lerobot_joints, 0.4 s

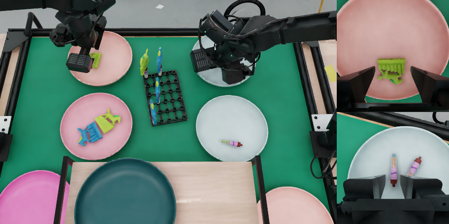R joints -34 106 63 -27 16 -143, 263 -166 33, 42 12 -90, 28 -96 -1, 24. L joints 47 115 83 -58 -1 -123, 269 208 34, -1 2 -100, -98 19 1, 67. Camera -220 -14 749, 39 -1 -92, -1 -100 0
{"right_j1.pos": -34.4, "right_j2.pos": 106.0, "right_j3.pos": 62.7, "right_j4.pos": -26.8, "right_j5.pos": 15.8, "right_j6.pos": -143.4, "right_grip.pos": 30, "left_j1.pos": 47.1, "left_j2.pos": 115.4, "left_j3.pos": 82.8, "left_j4.pos": -57.8, "left_j5.pos": -0.6, "left_j6.pos": -122.6, "left_grip.pos": 84}

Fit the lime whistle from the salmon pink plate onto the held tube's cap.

{"right_j1.pos": -34.8, "right_j2.pos": 107.0, "right_j3.pos": 62.4, "right_j4.pos": -25.3, "right_j5.pos": 15.5, "right_j6.pos": -143.8, "right_grip.pos": 30, "left_j1.pos": 47.1, "left_j2.pos": 115.7, "left_j3.pos": 81.6, "left_j4.pos": -56.0, "left_j5.pos": -0.5, "left_j6.pos": -122.5, "left_grip.pos": 85}
